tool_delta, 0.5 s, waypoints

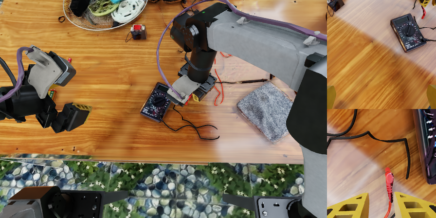R 65 516 256, -8 98 -18, -76 6 65, 21. L -222 377 195, 48 73 49, 67 5 -74, 93. Camera 572, -4 93 38, 100 4 0

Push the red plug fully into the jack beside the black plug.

R504507492495502499501 L500500500
